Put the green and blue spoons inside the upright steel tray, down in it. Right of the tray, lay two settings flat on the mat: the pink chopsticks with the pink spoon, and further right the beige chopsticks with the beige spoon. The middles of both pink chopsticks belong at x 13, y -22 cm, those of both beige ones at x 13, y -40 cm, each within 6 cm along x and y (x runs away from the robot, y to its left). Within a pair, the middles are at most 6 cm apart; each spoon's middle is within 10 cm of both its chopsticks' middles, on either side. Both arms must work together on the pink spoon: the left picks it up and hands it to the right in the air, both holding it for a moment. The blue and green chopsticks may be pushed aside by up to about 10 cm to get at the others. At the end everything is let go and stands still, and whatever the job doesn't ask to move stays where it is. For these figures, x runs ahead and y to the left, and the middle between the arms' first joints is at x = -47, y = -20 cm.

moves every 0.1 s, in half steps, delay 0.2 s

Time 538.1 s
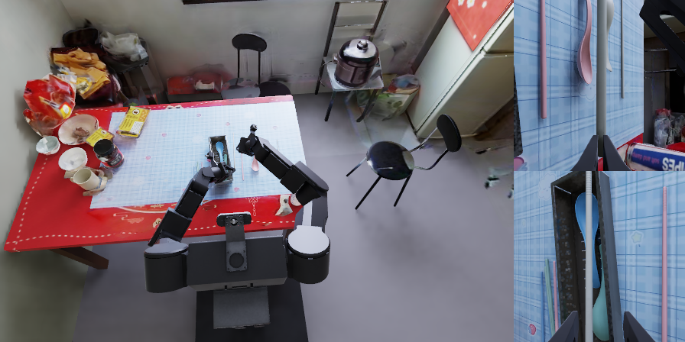C560 R473782445444574536581558506029e557748378 L470787420569553549558419505003e397777333

R495492508
R493490507 L502498500
R495490508
R496492504
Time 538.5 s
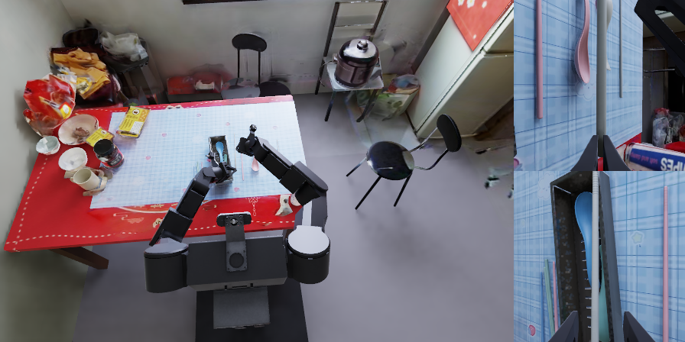C560 R473782445444575536581558506029e556748378 L470787420570553549558418505003e398777333

R498496502
hold
hold
hold
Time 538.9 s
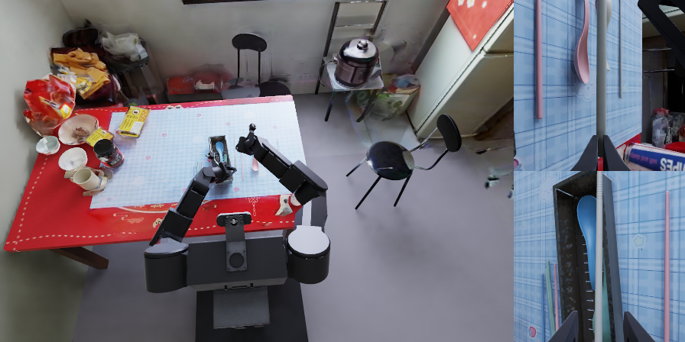C560 R472781446444574537581558507029e555748379 L470787420570552549558418506003e398777333

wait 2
R489510505
R483520508
R486522505
R491520505
R495520508
R493520505
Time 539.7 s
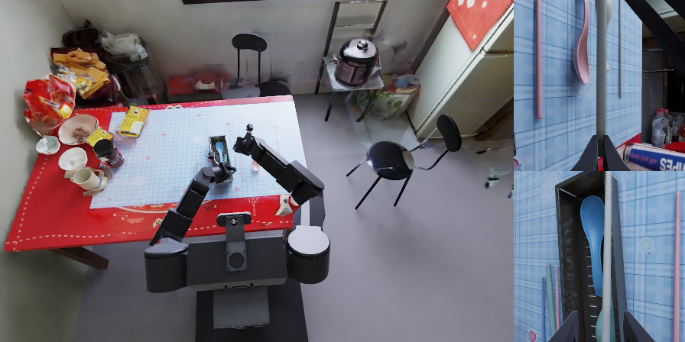C560 R469783447444574537581558508029e552748379 L470787420570552549557418506003e398777333

R498514502
R498512502
R496514504
R492518503
